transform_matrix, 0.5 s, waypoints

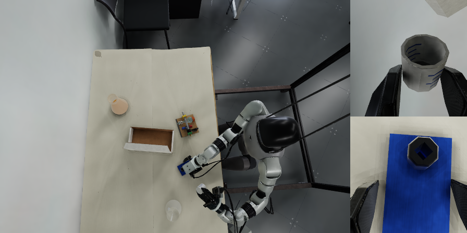R 347 104 15, 51 24 -82, 44 -90 1, 67. L 310 213 197, 69 -70 19, 53 30 -79, 34. Camera 417 89 1143, -2 -25 -97, -100 10 0
right matrix: 0.735 0.444 0.513 0.347 0.370 -0.896 0.245 0.104 0.568 0.010 -0.823 0.015; gripper: 0.067
left matrix: -0.497 0.531 0.687 0.310 -0.646 0.302 -0.701 0.213 -0.579 -0.792 0.193 0.197; gripper: 0.034

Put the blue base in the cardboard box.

right matrix: 0.740 0.442 0.506 0.347 0.365 -0.897 0.250 0.104 0.565 0.000 -0.825 0.013; gripper: 0.045
left matrix: -0.414 0.601 0.684 0.312 -0.601 0.383 -0.701 0.211 -0.683 -0.702 0.202 0.195; gripper: 0.020
